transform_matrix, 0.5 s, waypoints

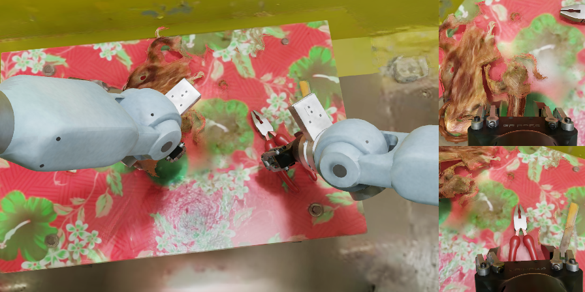R 439 -127 45, 37 17 -91, 42 -91 0, 69. L 487 81 31, 25 -3 -97, -79 -58 -18, 51. Camera 121 34 1080, 31 -5 -95, -15 -99 0
right matrix: 0.831 0.418 0.366 0.439 0.382 -0.909 0.169 -0.127 0.404 -0.001 -0.915 0.045; gripper: 0.069
left matrix: 0.559 -0.791 0.248 0.487 -0.811 -0.583 -0.034 0.081 0.172 -0.182 -0.968 0.031; gripper: 0.051

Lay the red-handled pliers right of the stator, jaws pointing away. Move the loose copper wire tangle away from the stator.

right matrix: 0.834 0.414 0.366 0.454 0.380 -0.910 0.164 -0.123 0.401 0.003 -0.916 0.016; gripper: 0.068
left matrix: 0.559 -0.791 0.248 0.488 -0.811 -0.584 -0.033 0.081 0.171 -0.183 -0.968 0.022; gripper: 0.050
